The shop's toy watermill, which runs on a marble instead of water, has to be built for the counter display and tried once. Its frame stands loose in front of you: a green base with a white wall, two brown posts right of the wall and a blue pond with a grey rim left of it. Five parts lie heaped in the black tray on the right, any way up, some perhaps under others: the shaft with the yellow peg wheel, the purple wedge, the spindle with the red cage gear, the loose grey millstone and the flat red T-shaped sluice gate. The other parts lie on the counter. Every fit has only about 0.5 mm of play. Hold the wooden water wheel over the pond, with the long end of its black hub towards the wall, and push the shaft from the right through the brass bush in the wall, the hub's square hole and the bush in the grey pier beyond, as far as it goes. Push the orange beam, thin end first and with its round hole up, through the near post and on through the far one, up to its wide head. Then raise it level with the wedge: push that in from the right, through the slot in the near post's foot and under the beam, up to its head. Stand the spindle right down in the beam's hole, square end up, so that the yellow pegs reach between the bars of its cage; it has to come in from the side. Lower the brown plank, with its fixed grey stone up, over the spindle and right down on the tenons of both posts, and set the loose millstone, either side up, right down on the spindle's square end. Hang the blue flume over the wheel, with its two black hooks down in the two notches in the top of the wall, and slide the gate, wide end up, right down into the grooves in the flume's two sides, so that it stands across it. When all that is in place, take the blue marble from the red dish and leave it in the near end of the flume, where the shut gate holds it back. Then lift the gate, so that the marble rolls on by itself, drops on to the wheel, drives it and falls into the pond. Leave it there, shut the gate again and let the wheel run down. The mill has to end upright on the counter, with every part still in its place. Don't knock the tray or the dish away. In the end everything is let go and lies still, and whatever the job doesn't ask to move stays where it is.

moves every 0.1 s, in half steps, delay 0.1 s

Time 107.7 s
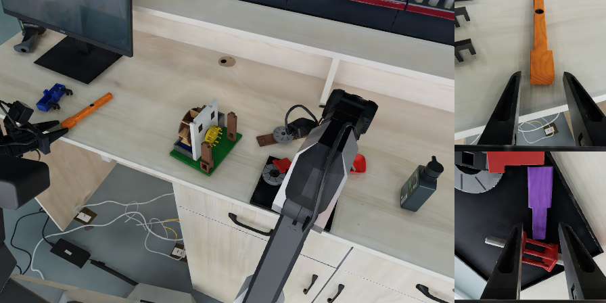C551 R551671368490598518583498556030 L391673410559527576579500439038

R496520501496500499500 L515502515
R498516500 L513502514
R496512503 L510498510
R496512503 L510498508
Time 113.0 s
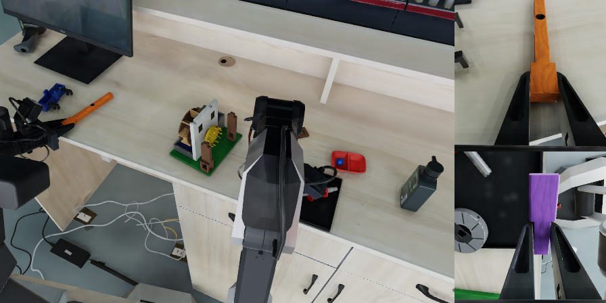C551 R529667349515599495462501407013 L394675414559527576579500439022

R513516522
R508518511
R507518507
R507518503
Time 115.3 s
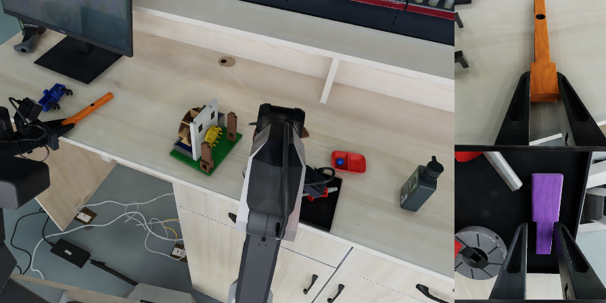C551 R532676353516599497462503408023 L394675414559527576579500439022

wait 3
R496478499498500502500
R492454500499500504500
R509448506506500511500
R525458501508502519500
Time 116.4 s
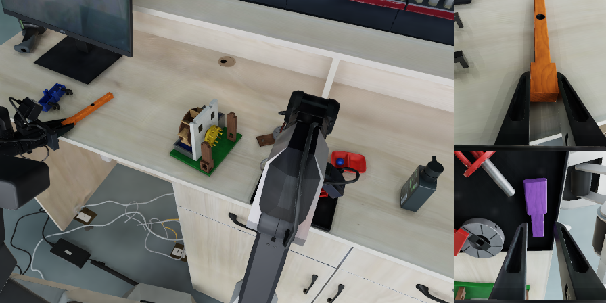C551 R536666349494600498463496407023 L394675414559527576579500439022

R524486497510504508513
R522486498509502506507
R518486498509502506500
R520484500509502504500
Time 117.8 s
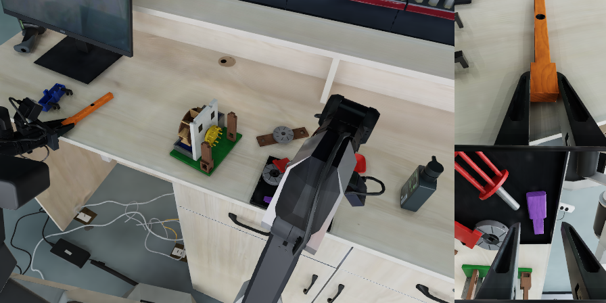C551 R542663348483598506462499408035 L394675414559527576579500439022

hold
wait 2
R489520506504494511493
R480536510510488520493
R486530501505492515500
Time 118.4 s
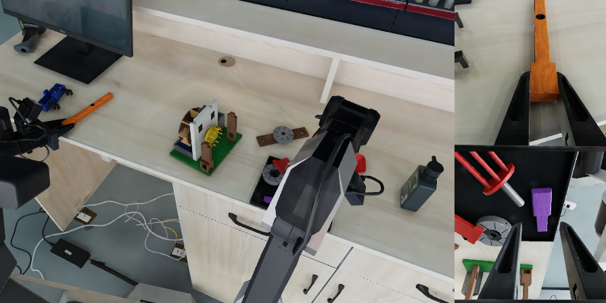C551 R540666350477597510466502406029 L394675414559527576579500439022

R490526500502496510500
R489526504504496509500
R486526503502494510500
R492518500502496508500
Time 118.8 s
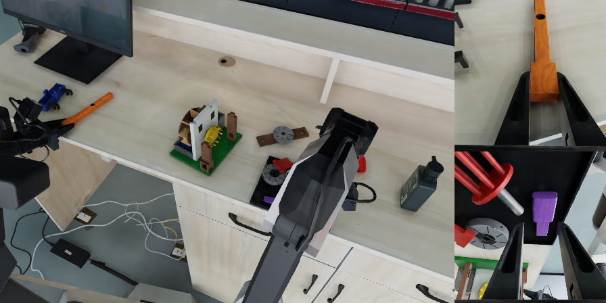C551 R537670350470595512469502405029 L394675414559527576579500439022

R494514499
R494516499
R490516500
R490514500
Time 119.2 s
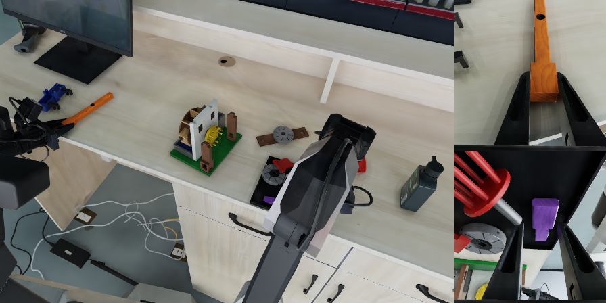C551 R537673350468594512469502405029 L394675414559527576579500439022

R492508500
R492506502
R492506502
R494506501
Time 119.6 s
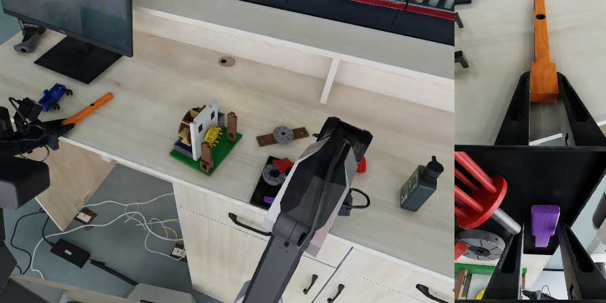C551 R536675351468594512469502405029 L394675414559527576579500439022

R496504501
R498502500498500500481
R498502500498500500481
R496502501500500500489
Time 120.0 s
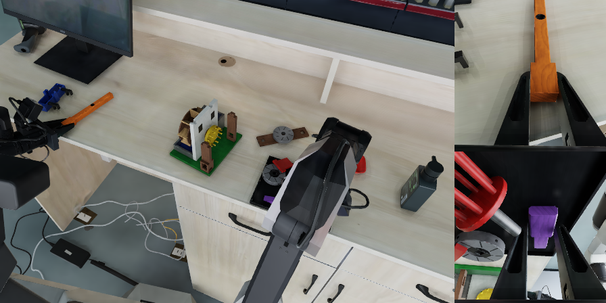C551 R536675351468594512469502405021 L394675414559527576579500439022

R496500499500498500489
R496500501500498500489
hold
hold
hold
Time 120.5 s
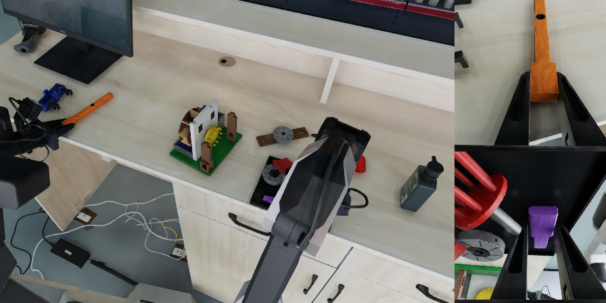C551 R536675351468594512470502405021 L394675414559527576579500439022

hold
R498468498 L504470499
R496436499500502502490 L507438496
R476432511507506505490 L534436487498500498490
R454444516509512506490 L559448478495498497490
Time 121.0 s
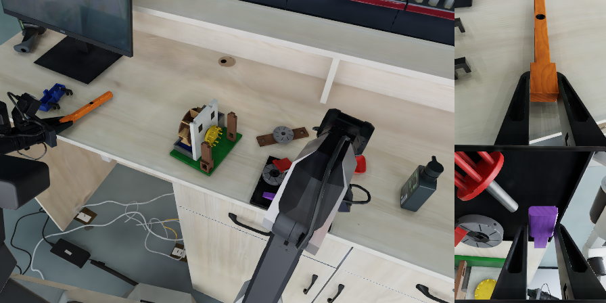C551 R534667352466593513467501406021 L396668413558529576580498440022

R461466508505506505490 L549476480
R468482515505504505490 L548488474496502501490
R466492525506508507490 L553496469492498502490
R461494530506506507490 L573496457492502500490
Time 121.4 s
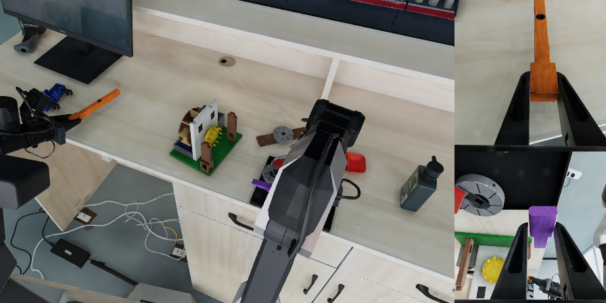C551 R527663355463591518460502408021 L405667408556535575581496442022

R467500529504504507490 L570492453494500499490
R478502531503502505490 L565492448494500501490
R484506532503502504490 L564490446494502501490
R490506520 L542490467
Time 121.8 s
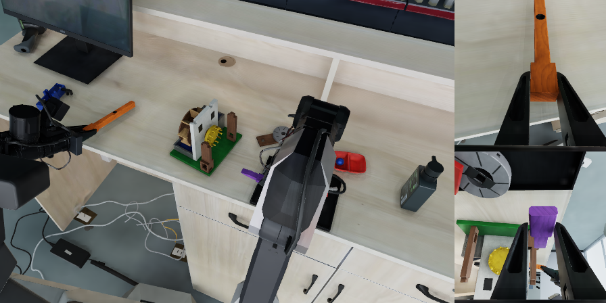C551 R521662360460589521458503409021 L417667399554540574582494443022

R490506520501502504490 L537488464498502500490
R489508525501504506490 L537490454498496500490
R486510531 L554488436498500500490
R486510531501502504490 L550486433
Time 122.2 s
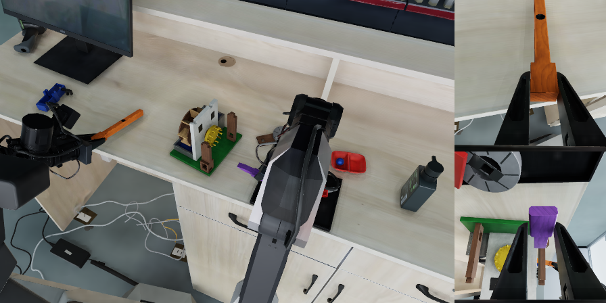C551 R519664364458588523456502410021 L424667391552543574583494445022

R484510534 L545482432500500500490
R486510531501502504490 L541482432
R485510528 L539478431502502500490
R487510525499502504490 L532478428504502501490
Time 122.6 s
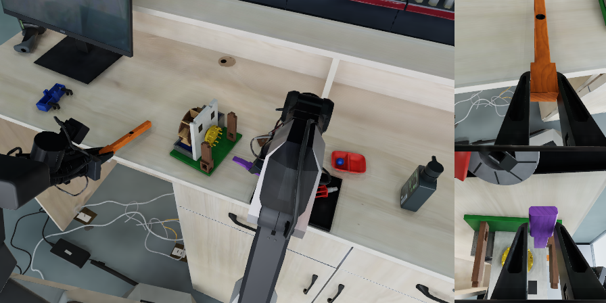C551 R516665370457587524455502411021 L431665378550544575584495447022

R487508525 L530476428
R489510525501500504490 L528476425504502499490
R488508523 L522474426506500499490
R490508520501502504490 L521472424507502496490
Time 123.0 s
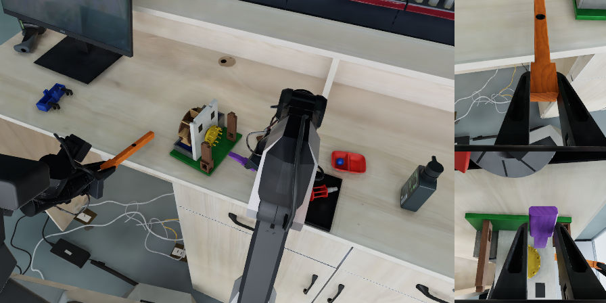C551 R514666374455586524454500411021 L436661364548542577585499447022

R490508520 L528472427507502496490
R490510520501502504490 L535474430507504496490
R491508518 L534478446507504494490
R496504509 L543486452507502496490
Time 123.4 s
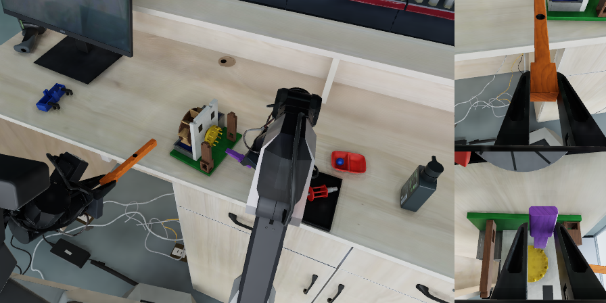C551 R512668377453585525453500412021 L441656352550536579584499446022

R499502504 L554488454507502496490
L553492459505504497490
L557496468505502497490
L564500473505500497490
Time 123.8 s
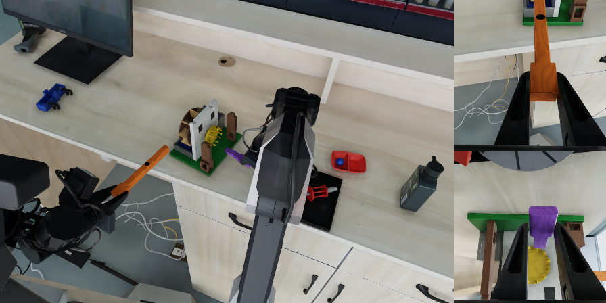C551 R512668377453585525453500412021 L450654345551532580584501446022

L564504473503500495490
L545502479
L535502483504502497490
L534504485
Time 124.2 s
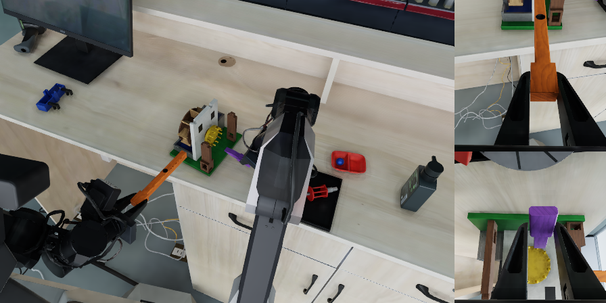C551 R512668378453585525453500412021 L459655341552529581584500446022

L532504485
L526506487502500500490
L520502490
L516502491
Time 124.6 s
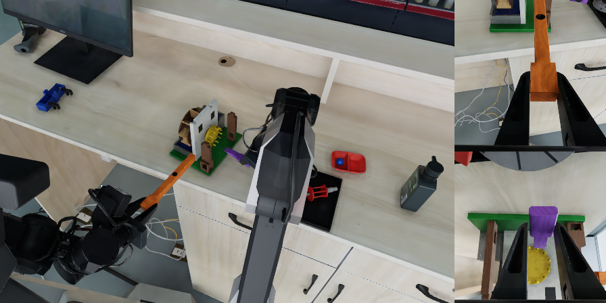C551 R512668378453585525453500412021 L464656339552528581584500446022

L513502493502500498490
L507506496
L504512499
L502514502
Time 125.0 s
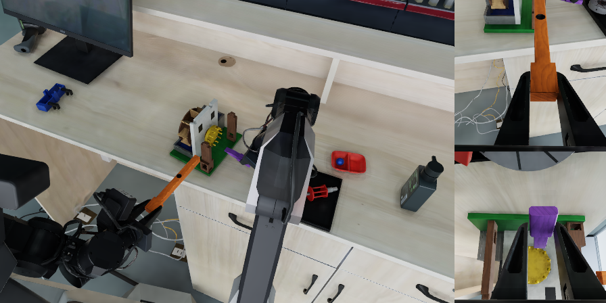C551 R512668378453585525453500412021 L466656338553526581584499446022

L500512502
L500506500
hold
hold
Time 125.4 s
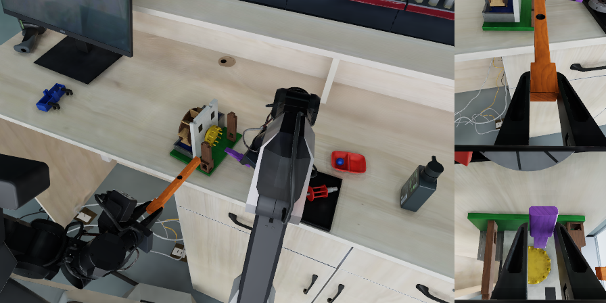C551 R512668378453585525453500412021 L466657339553527581584499446022

hold
L502520498
L503538495
L503550495502498502490
L501544496
L501532496
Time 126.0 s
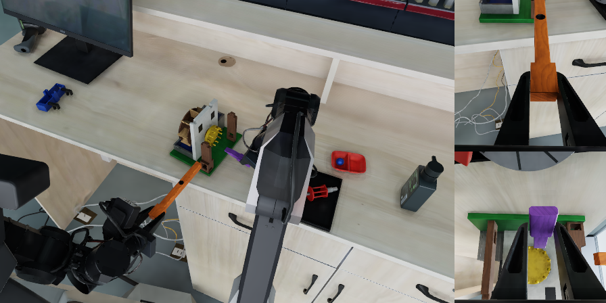C551 R512668378453585525453500412021 L467665338552526582584500446022

L500524500
L500520502
L500520502
L500516502
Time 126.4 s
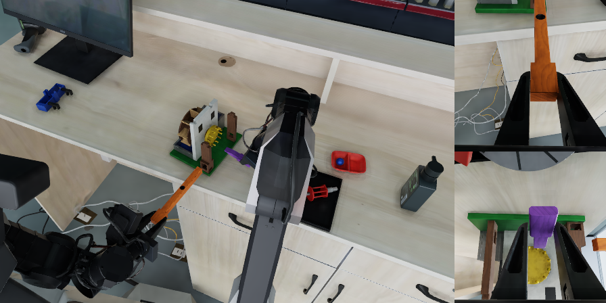C551 R512668378453585525453500412021 L467668338552526582584500446022

L503508505
L507504507
L506504509
L506508509
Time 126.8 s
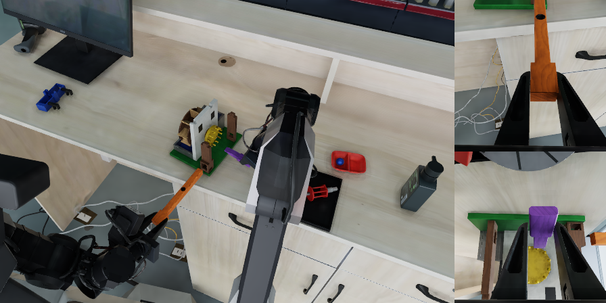C551 R512668378453585525453500412021 L468670339552526582584500446022

L503504505
L503502504
hold
hold
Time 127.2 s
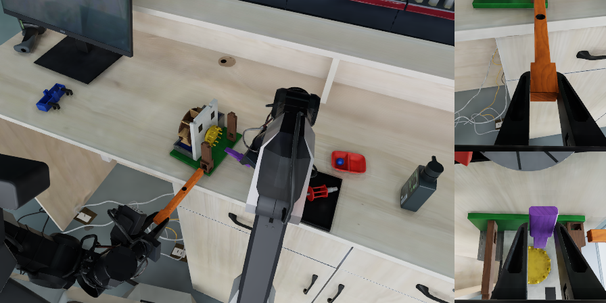C551 R512668378453585525453500412021 L468671339552526582585500447022

L504498507
L506498511
L507496513
L506496511
L509496513
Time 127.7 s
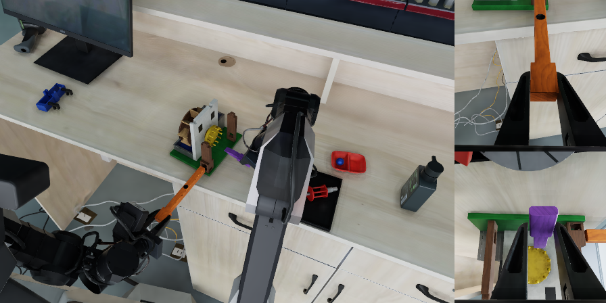C551 R512668378453585525453500412021 L469670341552526582584501446022

L509496513
L507500513
L504502509
L504502509
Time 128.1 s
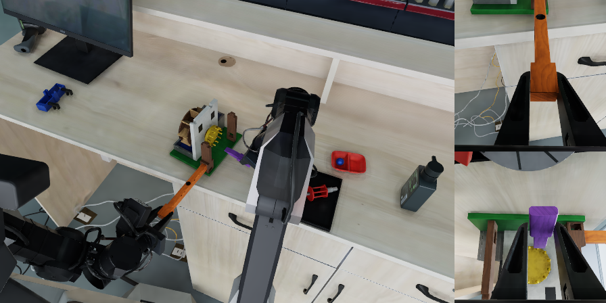C551 R512668378453585525453500412021 L470670343552526582584500446022

L506500509
L509498513
L509496514
L509496514
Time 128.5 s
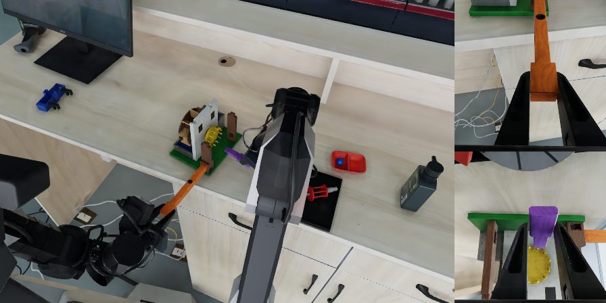C551 R512668378453585525453500412021 L471670345552526582584500446022

L509496513
L509498514
L507500513
L509498513
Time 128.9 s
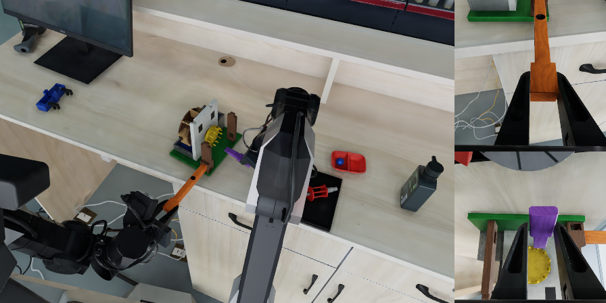C551 R512668378453585525453500412021 L473670347552526582584500446022

L509498513
L509498514
L507500515
L509498514
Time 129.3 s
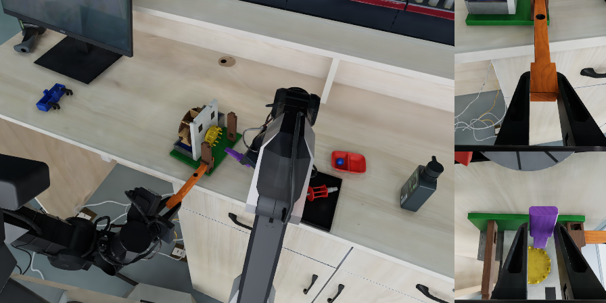C551 R512668378453585525453500412021 L474670350552526582584500446022

L506498509
L506498511
L507498513
L509498514
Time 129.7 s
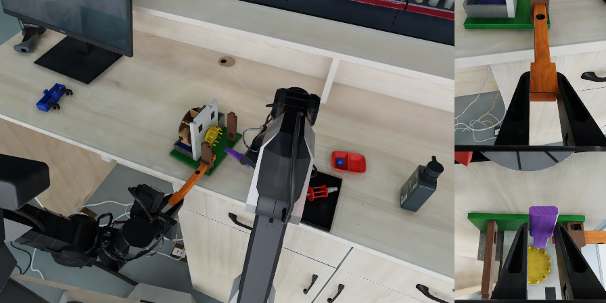C551 R512668378453585525453500412021 L475670351552526582584500446022

L509498514
L509500514
L506500511
L506500511
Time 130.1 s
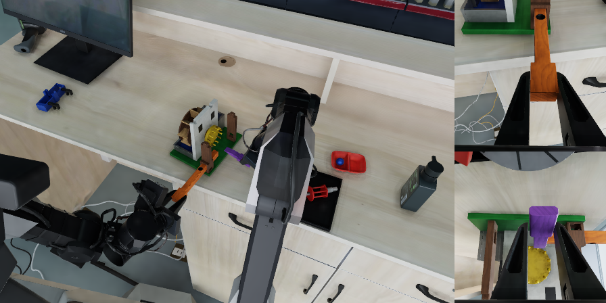C551 R512668378453585525453500412021 L477670354552526582584500446022

L509498513
L509498514
L506498511
L506500511
